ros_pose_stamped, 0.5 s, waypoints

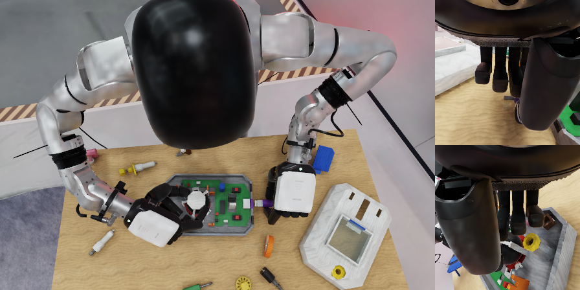R 154 -44 236, -52 68 -51, 80 61 -1, 44, tips 5 83 206, -10 178 199, -14 78 131, -32 80 122, -51 87 115. L 178 146 194, -15 -50 -85, -96 29 0, 19, tips -58 -99 196, -70 -162 185, -50 -79 119, -66 -79 108, -83 -84 96. Camera 295 -6 895, -39 5 -92, 13 99 0
right_pose: {position: {x: 0.1539, y: -0.0437, z: 0.2356}, orientation: {x: -0.387, y: -0.779, z: -0.216, w: 0.443}}
right_gripper: {position: 0.0441}
right_thumb: {thumb_x: 0.0052, thumb_y: 0.0827, thumb_z: 0.2065}
right_index: {index_x: -0.0100, index_y: 0.1781, index_z: 0.1992}
right_middle: {middle_x: -0.0142, middle_y: 0.0781, middle_z: 0.1308}
right_ring: {ring_x: -0.0318, ring_y: 0.0797, ring_z: 0.1221}
right_little: {little_x: -0.0514, little_y: 0.0873, little_z: 0.1153}
left_pose: {position: {x: 0.1780, y: 0.1464, z: 0.1942}, orientation: {x: 0.571, y: -0.775, z: 0.161, w: 0.217}}
left_gripper: {position: 0.0186}
left_thumb: {thumb_x: -0.0578, thumb_y: -0.0987, thumb_z: 0.1955}
left_index: {index_x: -0.0698, index_y: -0.1625, index_z: 0.1851}
left_middle: {middle_x: -0.0496, middle_y: -0.0790, middle_z: 0.1189}
left_ring: {ring_x: -0.0656, ring_y: -0.0786, ring_z: 0.1081}
left_little: {little_x: -0.0834, little_y: -0.0836, little_z: 0.0960}

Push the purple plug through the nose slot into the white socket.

right_gripper: {position: 0.0203}
right_thumb: {thumb_x: 0.0054, thumb_y: 0.0821, thumb_z: 0.2063}
right_index: {index_x: -0.0100, index_y: 0.1775, index_z: 0.1993}
right_middle: {middle_x: -0.0142, middle_y: 0.0781, middle_z: 0.1307}
right_ring: {ring_x: -0.0317, ring_y: 0.0797, ring_z: 0.1219}
left_pose: {position: {x: 0.1790, y: 0.1423, z: 0.1945}, orientation: {x: 0.572, y: -0.775, z: 0.158, w: 0.215}}
left_gripper: {position: 0.0000}
left_thumb: {thumb_x: -0.0577, thumb_y: -0.0984, thumb_z: 0.1955}
left_index: {index_x: -0.0697, index_y: -0.1620, index_z: 0.1851}
left_ring: {ring_x: -0.0656, ring_y: -0.0786, ring_z: 0.1080}
left_little: {little_x: -0.0833, little_y: -0.0836, little_z: 0.0959}
